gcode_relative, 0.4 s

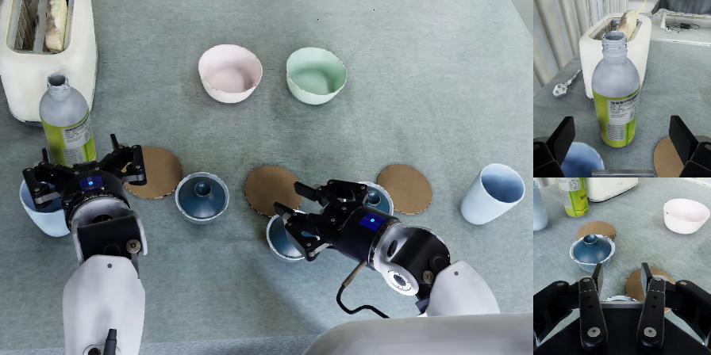R 389 14 122, 66 60 -45, 67 -74 1, 45. L 467 310 151, 89 22 -41, 24 -97 0, 88. Camera -2 208 861, 49 -19 -85, -11 -98 15

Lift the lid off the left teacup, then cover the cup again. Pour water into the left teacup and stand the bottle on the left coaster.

T1 G91 G1 X16.0 Y43.2 Z-0.7 A-2.8 B3.8 C6.1 S44.3
T2 G91 G1 X16.5 Y10.0 Z-3.5 A-0.1 B1.0 C2.4 S88.2
